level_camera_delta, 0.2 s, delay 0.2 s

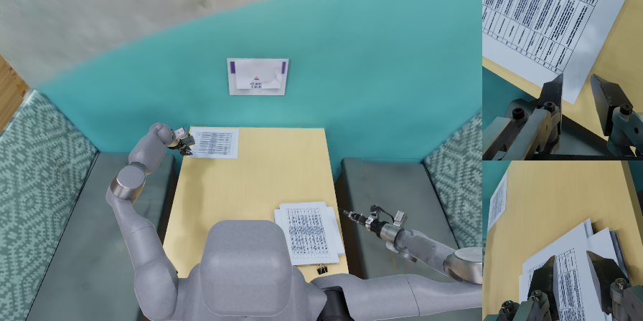R 421 1101 473, -58 50 64, 67 74 3, 29. L -289 1142 832, 25 90 35, 37 25 -90, 25. Camera 1198, -2 83 56, 100 2 0

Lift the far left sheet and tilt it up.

R501496499500500500501 L497503500500500500501
